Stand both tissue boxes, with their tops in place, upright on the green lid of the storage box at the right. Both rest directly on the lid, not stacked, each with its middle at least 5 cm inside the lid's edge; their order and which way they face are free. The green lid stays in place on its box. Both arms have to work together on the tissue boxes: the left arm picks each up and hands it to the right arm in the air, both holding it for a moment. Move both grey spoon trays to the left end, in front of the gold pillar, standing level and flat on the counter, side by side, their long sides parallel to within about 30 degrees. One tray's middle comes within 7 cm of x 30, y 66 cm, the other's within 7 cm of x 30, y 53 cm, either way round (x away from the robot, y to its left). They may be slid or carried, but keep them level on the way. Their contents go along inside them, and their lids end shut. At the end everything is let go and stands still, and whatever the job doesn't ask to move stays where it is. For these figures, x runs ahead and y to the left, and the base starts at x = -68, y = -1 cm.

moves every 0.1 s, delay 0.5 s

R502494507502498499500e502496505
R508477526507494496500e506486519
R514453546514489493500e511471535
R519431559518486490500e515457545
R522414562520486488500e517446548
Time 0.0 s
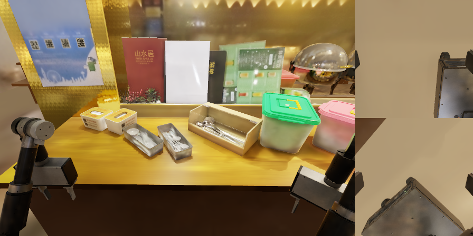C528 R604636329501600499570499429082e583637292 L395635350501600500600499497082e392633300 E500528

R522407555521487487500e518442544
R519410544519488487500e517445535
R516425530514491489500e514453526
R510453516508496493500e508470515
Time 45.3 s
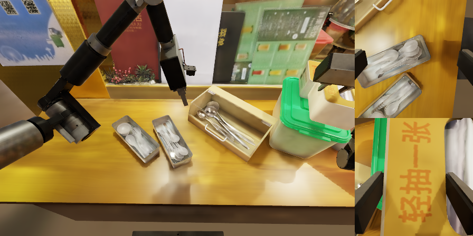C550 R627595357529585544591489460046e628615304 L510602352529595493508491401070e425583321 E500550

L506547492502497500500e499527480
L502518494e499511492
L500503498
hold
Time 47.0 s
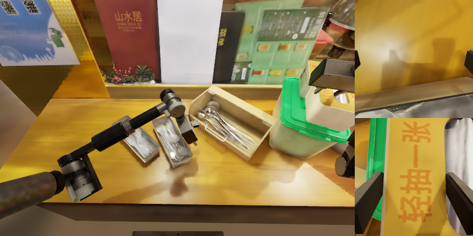C550 R629602359530584544591489459046e627620300 L520669359534593510528500404081e423621303 E500550

R499501500 L495510499
R500499500501500500525 L492506498e497507494
R500499500501500500525 L489501497500501501500e495507494
R500500499500501500514 L490500498500502500500
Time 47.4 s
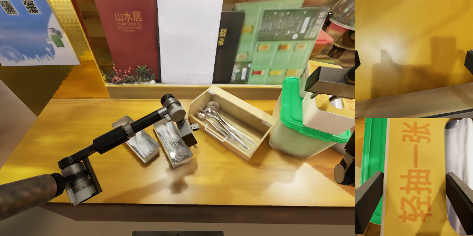C550 R629607359530585544591489459046e627624296 L520675359534593509528499404081e423622302 E500550

L490500499
L488500498500502500500
L487500498500503500500
Re506498499 L486500499500503500500
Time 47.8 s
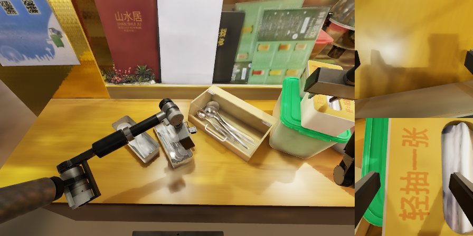C550 R629607360530584545591489459063e627625295 L517679358534594509528499404081e421625300 E500550

Re506497500 L485500498500503500500
L485500498500503501500
L486501499500504501500e493505495
L486500499500504500500e493506494
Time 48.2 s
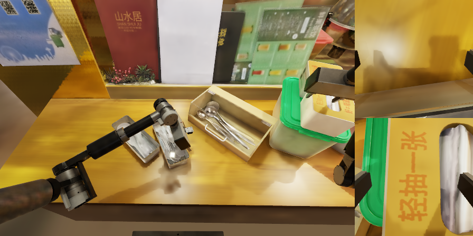C550 R629607360530584545591489459070e627625295 L513678357535593508525500403081e418627299 E500550

L489500498
R499494499 L489500499500502500500
R499489497 L487500499500503500500
R499488497 L485500500500504500500
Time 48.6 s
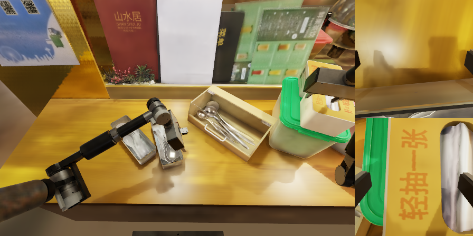C550 R629608360530584545591490459070e628625295 L508678356535593507520499402081e413628299 E500550

R499487497 L485501500500504500500
R499487497 L486500500501503500500
R499488497 L485500500501503501500
R498488497 L485500500500504501500e493503496
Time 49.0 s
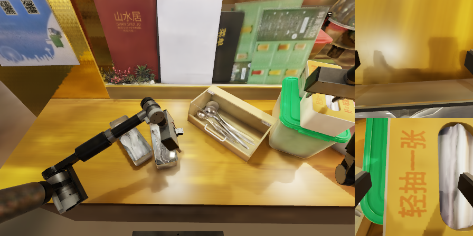C550 R629606359530584545591490459070e628624296 L503678356536593505516499401081e409629297 E500550

R499490498 L489500500500503500500e496503496
R499491498 L489500500500502500500
R498489496 L487500500
R498488495 L486500501500502500500
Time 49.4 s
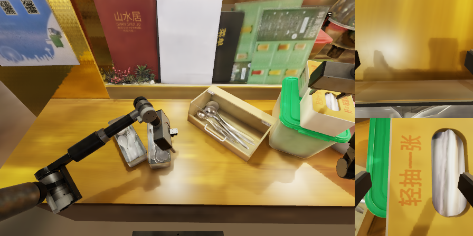C550 R628601358530584545591490459070e628620299 L497678355536593504511500401081e404630297 E500550

R498488495 L485500501500503500500
R498488495 L485500501500503500500
R498489495 L485500501
R498488495 L485500501500502500500
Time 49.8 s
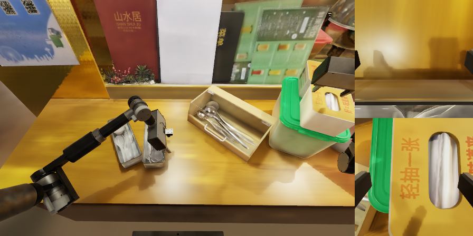C550 R627597356530584545591490459070e629617302 L491678355536593502507500400081e401630296 E500550

R499491497 L489500501
R500496499 L489500501500502500500
L486500501
L485500502501501501500
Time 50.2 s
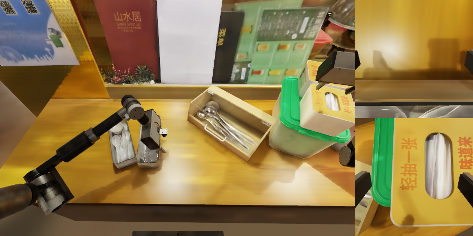C550 R626592354530584545591490459070e629613305 L485678356536593501504499400081e397630295 E500550

L486500502501502501500
L486500501
L485500501500502500500
L485500502
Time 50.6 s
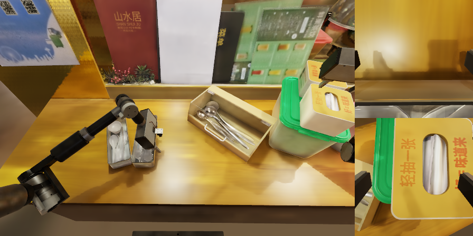C550 R626590353530584545591490459070e629610307 L480678356536593500501499400081e393630295 E500550

L489500502
L489500501500502500500
L487500501
L485500503
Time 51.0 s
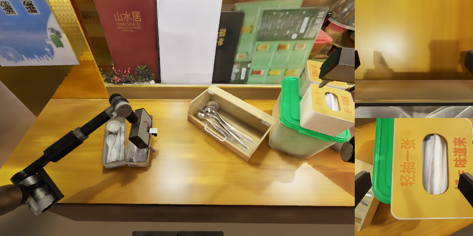C550 R626590353530584545591490459070e629610307 L474678356536593500499500400081e388630294 E500550

L485500503500502500500
Re494501501 L485500502
Re494501501 L485499502500502501500
L486500502
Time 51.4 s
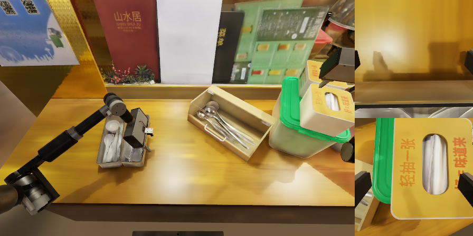C550 R626590353530584545591490459070e629610307 L469678357536593499497500400081e385629294 E500550

L490500502
L489500502501501500500
L487500502501502500500
L485500502
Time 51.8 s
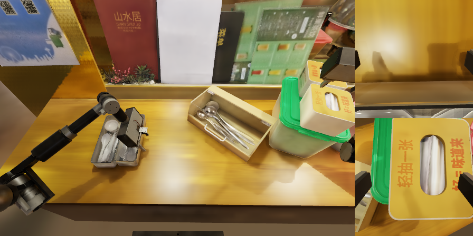C550 R627589353530584545591489459070e629610307 L463679357536593497495499400081e381629293 E500550

L485499503500502500500
L485499503
L485500503
L486500502500501500500
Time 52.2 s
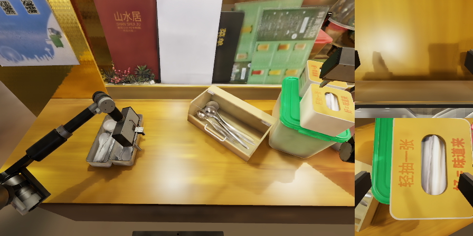C550 R626589353530584545591489459070e628610307 L458679358536593498493500400081e377628293 E500550

L489500502
L489500503500501500500
Re494501501 L487500503
Re493501501 L485500503500501500500
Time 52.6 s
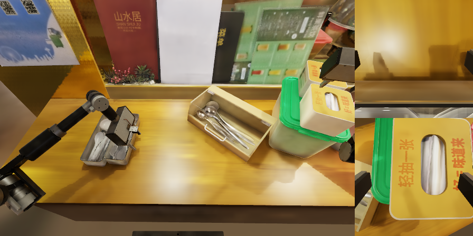C550 R626589353530584545591489459070e628611307 L452678359536593497491500400081e374627292 E500550

L485500503
L485500503500501501500
L485500503
L486500503500501500500
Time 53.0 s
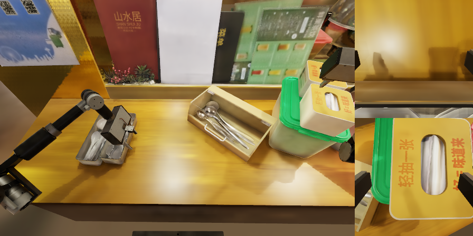C550 R627589353530584545591489459070e628611307 L448679360536593496489500401081e371626291 E500550

L489500502
L489500503
L487499503
L485499503
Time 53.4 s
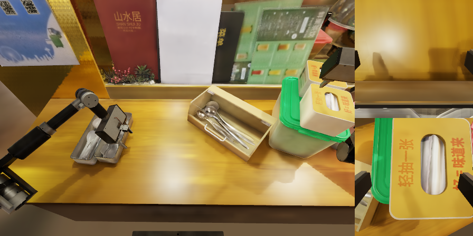C550 R626589353530584545591489459070e627611307 L442679361536593496488500401081e368625291 E500550

L485500503
L486500503
L486500503
Re494501501 L485500504
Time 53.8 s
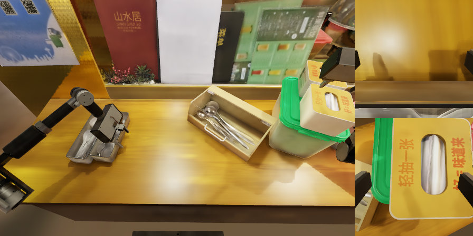C550 R626589353530584545591489459070e626611307 L437679362536593495487500401081e365623291 E500550

Re493501501 L489500503
L489500502
L487499503
L486499503
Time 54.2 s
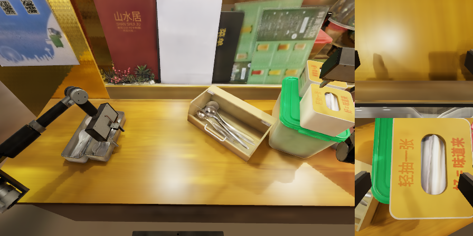C550 R626589353530584545591489459070e626611307 L431678364536593495487500401081e362622290 E500550

L486500503
L486500503
L485500503500499500500
L485500503
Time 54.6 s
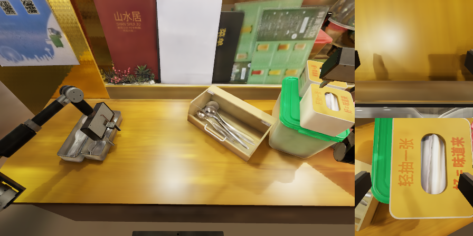C550 R626589353530584545591489459070e625611307 L426679365536593495487500401081e360621289 E500550

L489500502
L489499502
L487499503
L485500503
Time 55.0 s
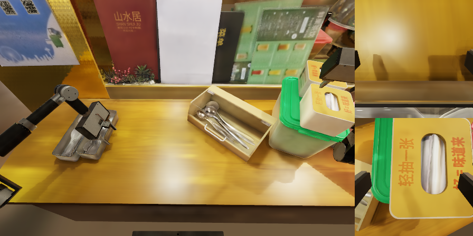C550 R626589353530584545591489459070e625611307 L420679366536593496487500401081e358620289 E500550

Re493501501 L486500503500499501500
Re493501501 L486500503
L486500503
L485499503
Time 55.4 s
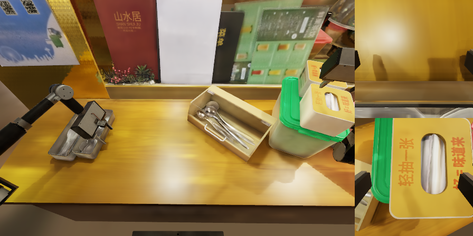C550 R626590352530584545591489459070e624612307 L415679367536593496488500401081e356619288 E500550

L489499502
L489499502
L487500502500499500500
L485500503
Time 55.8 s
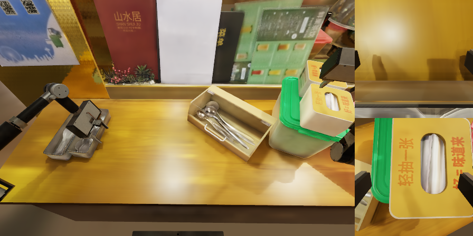C550 R626590352530584545591489459070e623612307 L409679368535593496489500401081e354617288 E500550

L485500503
L486499503
L486499503
Re493501501 L485500503
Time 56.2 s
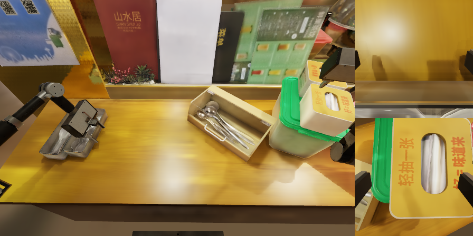C550 R626590352530584545591489459070e623612307 L404679369535593496489500401081e352616288 E500550

Re493501501 L489500502500499500500
L489499502
L487499502
L485500503
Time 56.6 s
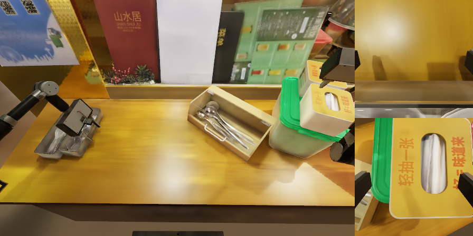C550 R626590352530584545591489459070e623612308 L398679370536593496489500401081e350615287 E500550

L485500503
L486500502
L486499502
L486499503500499500500
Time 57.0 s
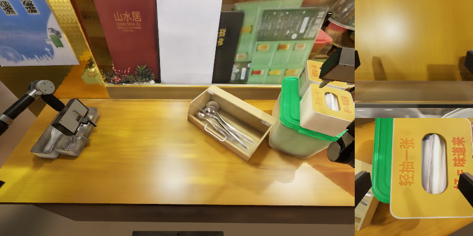C550 R626590353530584545591490459070e621612308 L393679371536593497490500400081e349614287 E500550

L489499502
Re493501501 L497494501
Re492501501 L502488500
L503486500
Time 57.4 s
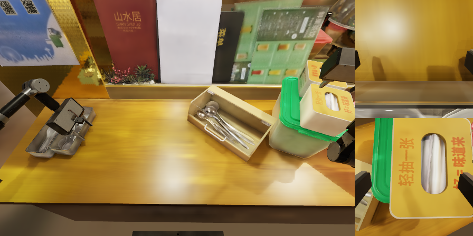C550 R626590352530584545591489459070e621612308 L387679372536593497490500400081e347612287 E500550

L503487500
L504488500
L503489500
L503490500
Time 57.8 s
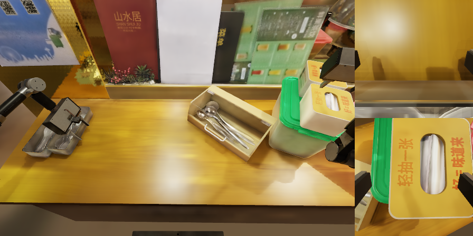C550 R626589352530584545591489459070e620613308 L383678372535593496491500400081e346611287 E500550

L503492501
L502492501
L502492500
Re493500501 L502494500
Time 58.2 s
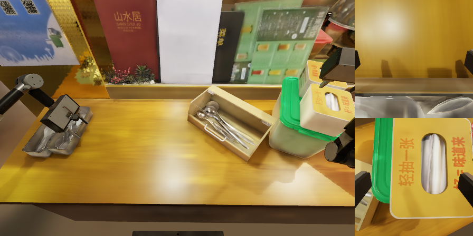C550 R626590352530584545591489459070e620613308 L384673372535594496491499400081e346610288 E500550

R500494500e493496504 L500491500
R499489501 L500487500
R500487501 L500486501
R500488500 L500486501
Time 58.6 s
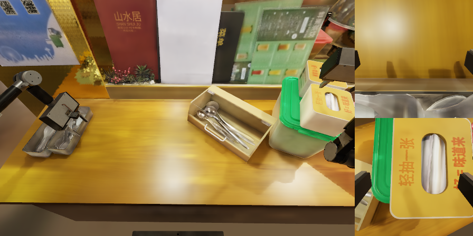C550 R626590352530584545591489459070e619612308 L385670372535594496491500400081e345609288 E500550

R500493500 L499492500
R501497500 L500497500
L500499500
hold
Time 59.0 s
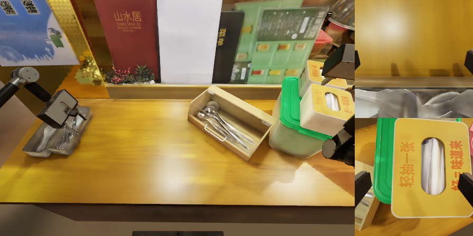C550 R626586353530584546591490459070e618611310 L386666372535594496491499400081e345608288 E500550

hold
hold
hold
hold
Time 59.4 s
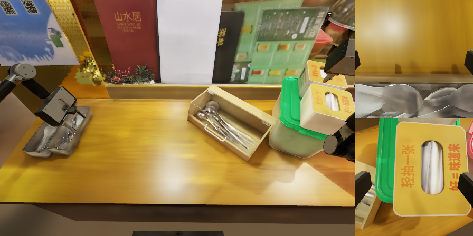C550 R626584353530584546591490459070e618608311 L386662373535594497491500400081e344607289 E500550

hold
hold
hold
hold
hold
